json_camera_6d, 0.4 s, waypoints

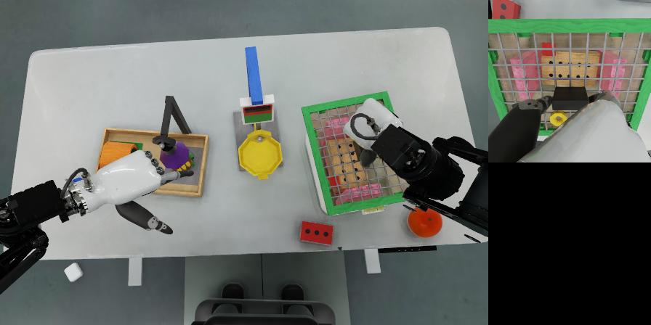R 248 -34 783, 18 27 95, -18 -94 30, 45, tips 34 92 227, 44 156 226, 11 109 168, -6 123 161, -22 138 155. L -140 70 729, 61 35 71, 36 -92 15, 91, tips -66 62 229, -74 178 214, -16 105 170, 1 120 164, 17 134 159. Camera 869, -5 -29 -96
{"right": {"position": [0.248, -0.034, 0.783], "rotation": [-0.967, 0.221, 0.125, -0.175, -0.938, 0.298], "gripper": 0.045, "thumb": [0.034, 0.092, 0.227], "index": [0.044, 0.156, 0.226], "middle": [0.011, 0.109, 0.168], "ring": [-0.006, 0.123, 0.161], "little": [-0.022, 0.138, 0.155]}, "left": {"position": [-0.140, 0.070, 0.729], "rotation": [-0.704, -0.159, 0.692, 0.356, -0.922, 0.151], "gripper": 0.091, "thumb": [-0.066, 0.062, 0.229], "index": [-0.074, 0.178, 0.214], "middle": [-0.016, 0.105, 0.170], "ring": [0.001, 0.120, 0.164], "little": [0.017, 0.134, 0.159]}}

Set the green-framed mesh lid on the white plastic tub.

{"right": {"position": [0.249, -0.032, 0.787], "rotation": [-0.967, 0.220, 0.127, -0.174, -0.938, 0.299], "gripper": 0.068, "thumb": [0.042, 0.083, 0.228], "index": [0.052, 0.166, 0.223], "middle": [0.011, 0.109, 0.168], "ring": [-0.006, 0.123, 0.161], "little": [-0.022, 0.138, 0.155]}, "left": {"position": [-0.140, 0.070, 0.729], "rotation": [-0.705, -0.159, 0.692, 0.356, -0.922, 0.151], "gripper": 0.094, "thumb": [-0.066, 0.062, 0.229], "index": [-0.074, 0.177, 0.215], "middle": [-0.016, 0.105, 0.170], "ring": [0.001, 0.120, 0.164], "little": [0.017, 0.134, 0.159]}}
